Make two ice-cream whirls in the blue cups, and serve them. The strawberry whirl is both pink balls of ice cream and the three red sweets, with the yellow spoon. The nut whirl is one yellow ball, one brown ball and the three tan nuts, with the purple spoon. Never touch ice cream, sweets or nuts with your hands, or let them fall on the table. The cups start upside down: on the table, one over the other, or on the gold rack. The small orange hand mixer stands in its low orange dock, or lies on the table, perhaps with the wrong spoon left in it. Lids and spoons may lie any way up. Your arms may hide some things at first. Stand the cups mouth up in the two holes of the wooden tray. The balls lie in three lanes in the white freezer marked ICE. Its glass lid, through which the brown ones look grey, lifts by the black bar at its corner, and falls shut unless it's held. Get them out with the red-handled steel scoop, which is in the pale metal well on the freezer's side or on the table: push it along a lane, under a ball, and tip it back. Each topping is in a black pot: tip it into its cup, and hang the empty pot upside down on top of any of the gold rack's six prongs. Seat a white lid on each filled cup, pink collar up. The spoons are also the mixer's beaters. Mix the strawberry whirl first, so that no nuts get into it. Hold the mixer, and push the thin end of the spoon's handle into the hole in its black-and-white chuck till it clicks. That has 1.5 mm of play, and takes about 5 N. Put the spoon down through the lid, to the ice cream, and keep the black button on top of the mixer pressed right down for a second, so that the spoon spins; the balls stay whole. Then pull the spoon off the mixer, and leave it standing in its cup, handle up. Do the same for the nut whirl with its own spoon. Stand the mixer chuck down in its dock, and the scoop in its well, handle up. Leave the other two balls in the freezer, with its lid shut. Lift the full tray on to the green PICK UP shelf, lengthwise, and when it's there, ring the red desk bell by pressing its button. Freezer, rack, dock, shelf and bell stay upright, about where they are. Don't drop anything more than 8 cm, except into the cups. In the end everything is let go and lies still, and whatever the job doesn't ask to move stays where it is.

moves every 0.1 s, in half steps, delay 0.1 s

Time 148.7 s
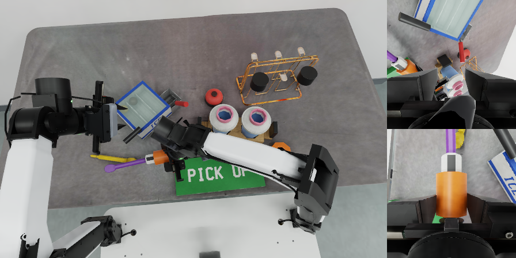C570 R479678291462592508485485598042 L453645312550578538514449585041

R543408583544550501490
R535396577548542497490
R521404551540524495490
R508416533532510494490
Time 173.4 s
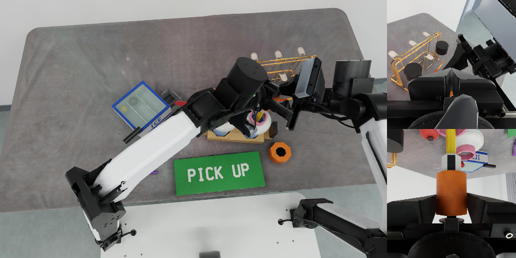C570 R547636322422551536458499409042 L552626321574549546563474426000

R500496502 L496520498
L496526498
L496530498
L496528498
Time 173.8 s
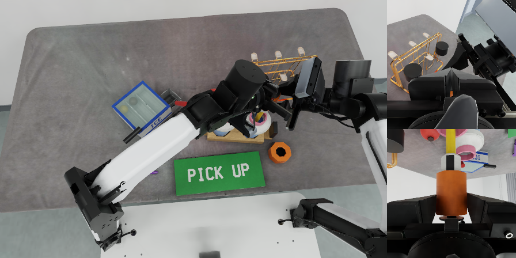C570 R547636322422551536458499409042 L552627321575547546562474426000

L496520498496498504500
R498496500 L496518498496498506500
R498496500 L496520498496500506500
L494520498495500508500
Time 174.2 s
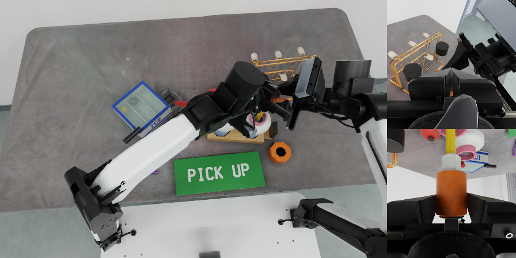C570 R548636322422551536458499409042 L553627321575546547562473426000

L496522496495500508500
L496520496496500506500
L496516498
L498514498
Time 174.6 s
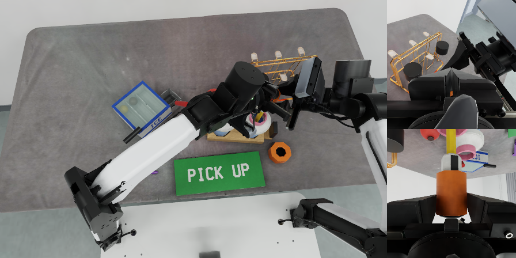C570 R547636322422551536458499409042 L552628321575547547563473427000

L496512498
L496512498
L498512498
L498510500
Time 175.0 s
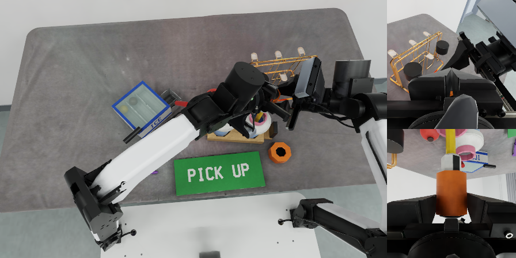C570 R547636322422551536458499409042 L552628321575547547563473427000

L498510500
L498510498
R500502500 L498514500
R500508500 L498520500
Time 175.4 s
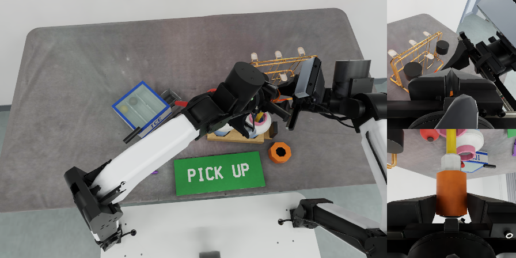C570 R547636322422551536458499409042 L552628321575547547563474427000

R500506500 L498518500
L498514498
L498510498
L498510500
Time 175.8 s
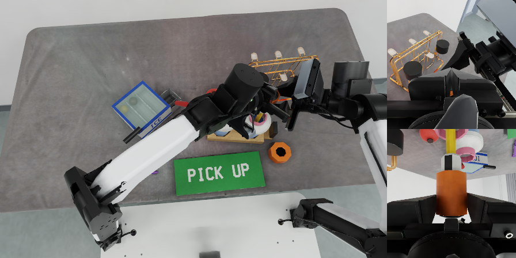C570 R547637322422551536458498409042 L552629321575547547563474427000

L498510500
L498512500
L498488498
L498464498
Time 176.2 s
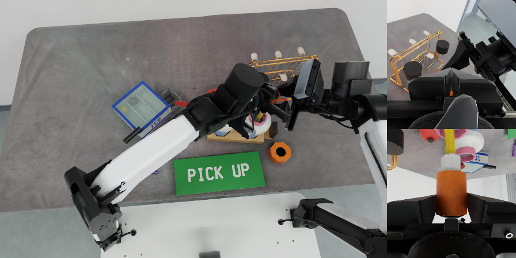C570 R547637322422551536458499409042 L552629321575548547563474427000

L490446493
R504510500 L483432489
R504512502496504496490 L456454465504500496536
R502512500496504496490 L432472443507500492536
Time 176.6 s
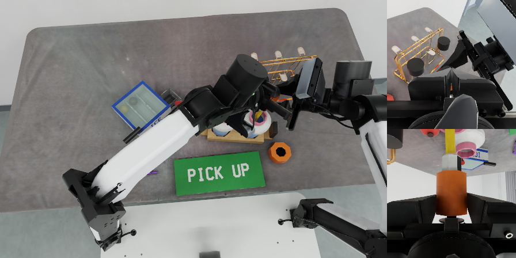C570 R547635322420548537459501409042 L548626318571555544565474428005

R502512496494502496490 L439488430513496485526
R500510496494502498490 L457504425517492479506
R500502496 L504532472529478484500
R500490498 L538544525541464487500
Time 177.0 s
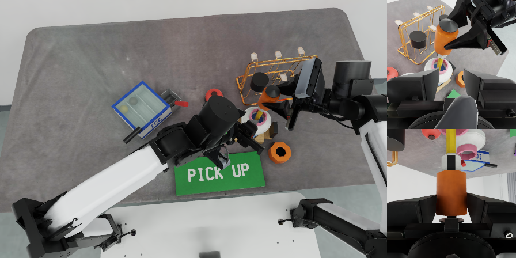C570 R547636322422550537457500410042 L536636303568556546567477429036

R500484500 L554548560547454489500
R500482500 L554540566547452491500
R500490498 L544510559541460489500
R500496498 L535494548535470486500
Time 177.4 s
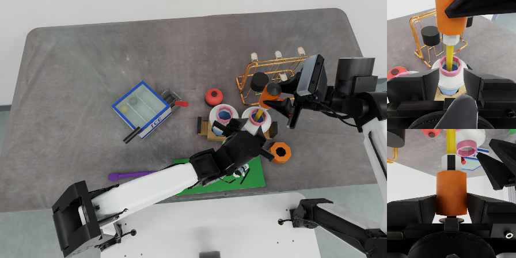C570 R547633322422550537457500410042 L544656310550547572583497444036

L524468532523484484500
L517452519515492483500
L513442511511496481500
L513450509509498483500
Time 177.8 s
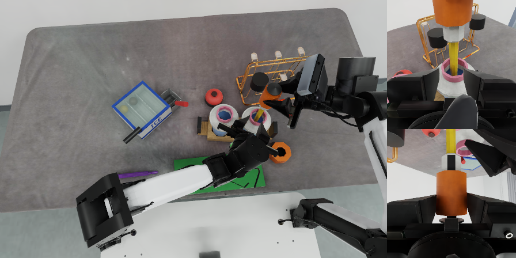C570 R547633322422550537457500410042 L546660314542541581588503452036

L513452509509500483500
L513454509509500483500
L510462507507500486500
L504474504505500492500
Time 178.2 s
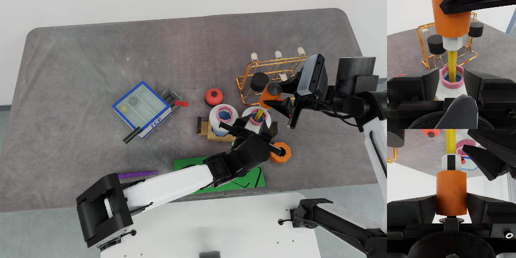C570 R547633322422550537457500410042 L547656315544537582588500453036

L502486502
L502494500
hold
hold
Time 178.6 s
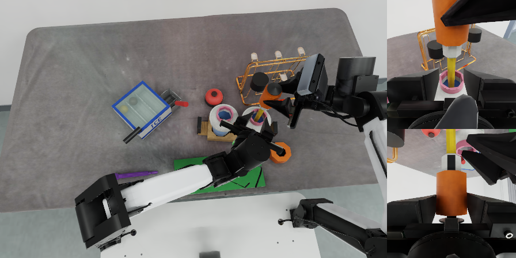C570 R547633322422550537457500410042 L548654315545535582588498453036

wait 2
L507506515
L514512527498500500500
L518520533
L520524531496500504500
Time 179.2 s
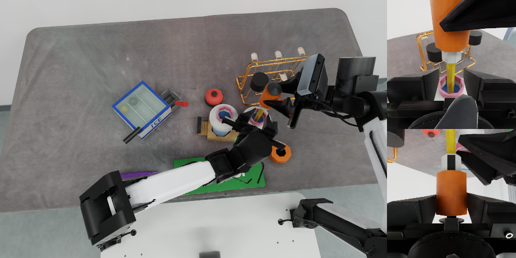C570 R547633322422550537457500410042 L550654318545534583588498453036

L515518517496502504464
L506514504496502502464
L502510498498502502479
L500508498498500502487
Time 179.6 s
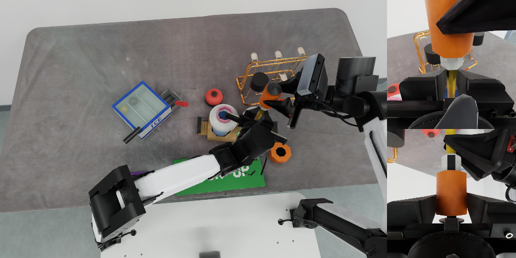C570 R547633322422550537457500410042 L551655321545535582588498453014

L500508498498500502487
L500510498498500502487
R500482500 L500520498
R500464500 L500530500
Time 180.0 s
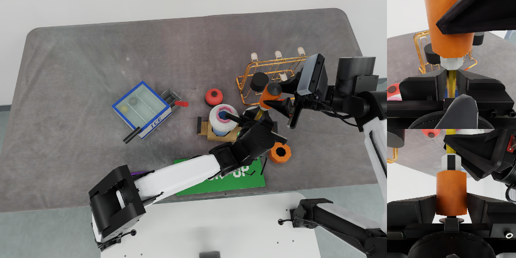C570 R548633322422551537457499410042 L552655321545535582588497453014

R498450500 L498538498
R496448498 L496548498495500508490
R498464498 L498530498
R498480496 L498510502
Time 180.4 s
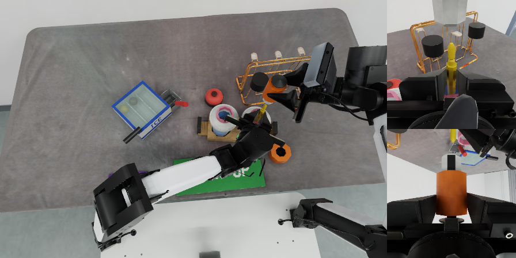C570 R548624322422550538457501410042 L552661321545537582588498453014

R498484496 L498504502
R498484498
R498486498
R498486498
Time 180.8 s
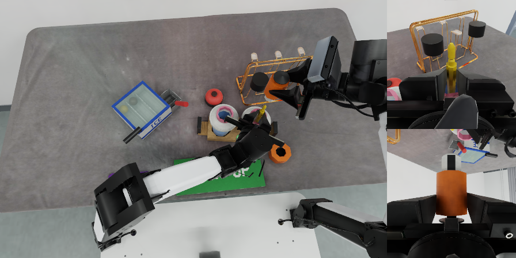C570 R548621322422551538457501410042 L552662321545537582588498453014

R498486498
R498486498
R498494496
R498498496
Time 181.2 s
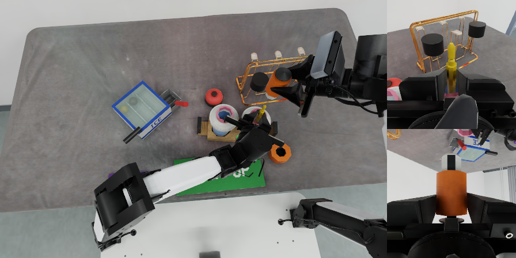C570 R548618322422551538457500410042 L552662321545536582588498453014

hold
hold
hold
hold
L500500500500500500523
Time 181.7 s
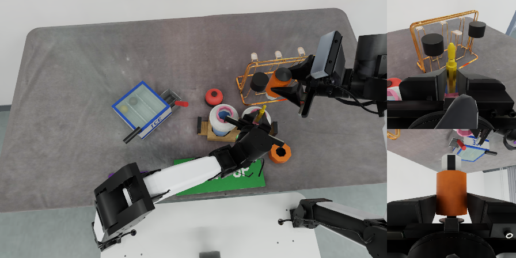C570 R548618322422551537457500410042 L552662321545536582588498453014

L500500500500500500523
L500500500500500500518
hold
hold
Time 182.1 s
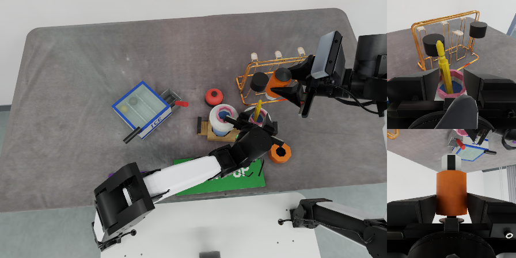C570 R547618322422550537457500410042 L551662321544536582588498453036

hold
hold
L491492479
L479484460
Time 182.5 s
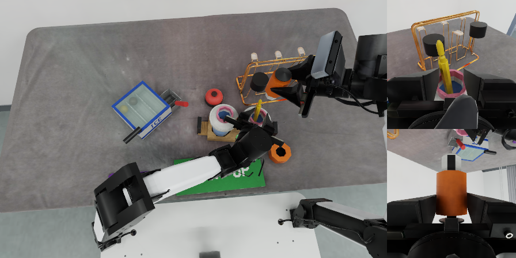C570 R547618322422550537457500410042 L551662321544536582588498453036

L456480443492492493500
L436484438483482489500
L417506450471468482500
L408522464462456475500
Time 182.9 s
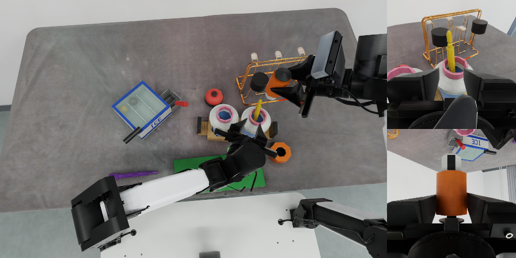C570 R547618322422550537457500410042 L542659311541540582591491459036

L404534469456452473500
L402534471456450471500
L402534469456450471500
L402534471456450471500
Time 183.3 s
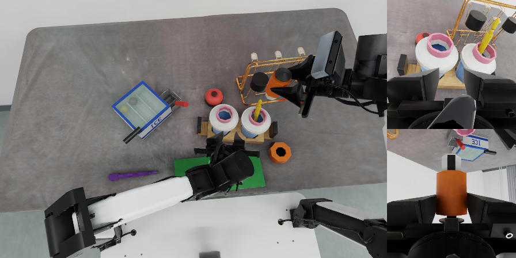C570 R547618322422550537457500410042 L525664305525556579595469492036

L404534469454452471500
L406534468454452469500
L406532466454452469500
L408532464454452471500
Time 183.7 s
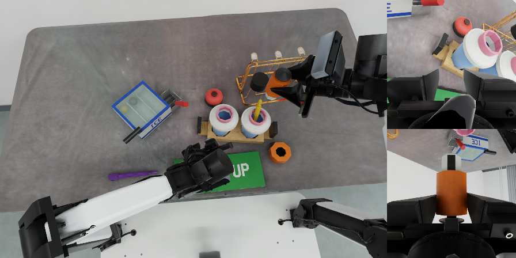C570 R547618322422550537457500410042 L506670301514573567584455531036

L408532464454452471500
L408532462454452471500
L410532462454452471500
L412530462454454471500
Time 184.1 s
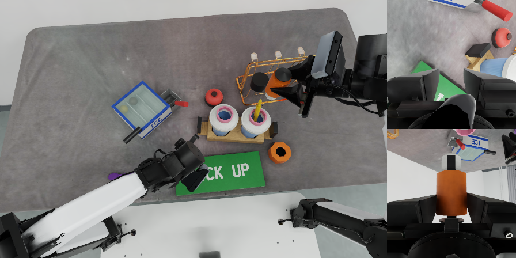C570 R547618322422550537457500410042 L488676296510586549560455567036

L414530462454454471500
L414528460454454471500
L417528458454456469500
L419526458456458469500
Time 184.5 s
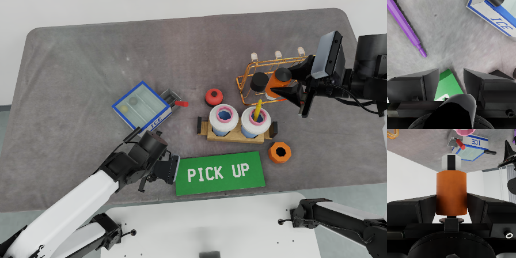C570 R547618322422550537457500410042 L469682290514595528527469591036

L425524459456460469500
L429524459458462471500
L448516466468474476500
L466510472477482480500
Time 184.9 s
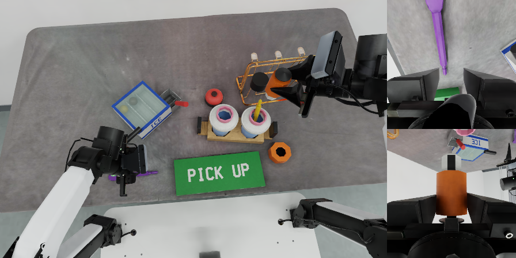C570 R547618322422550537457500410042 L452687285525596509494493600036

L487502481487494487500
L501498486495500492500
L509496491498502494500
L507494492
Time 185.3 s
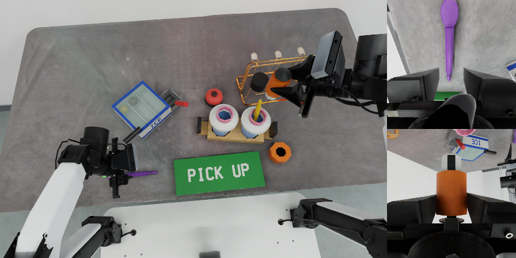C570 R547618322422550537457500410042 L449689283530595504488500599036

L506496494
L506496494
L504496494
L502496496
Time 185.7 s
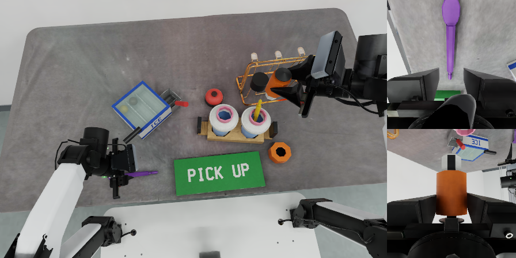C570 R547618322422550537457500410042 L449688282531595503488501599036

hold
hold
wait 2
R482508507493504508490 L506516502
R465514512487510515490 L512532503
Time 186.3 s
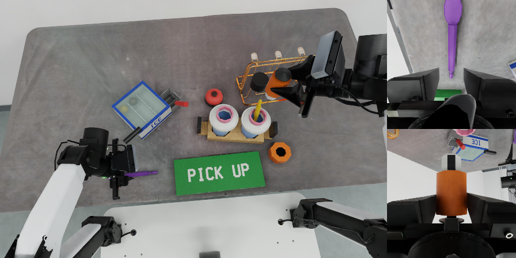C570 R547618322422550537457498410042 L449689282532595503488501599036

R442518522480518527490 L514542503
R428520529476526532490 L514542505
R419522537471530538490 L514542507
R417520543471534542490 L514542507
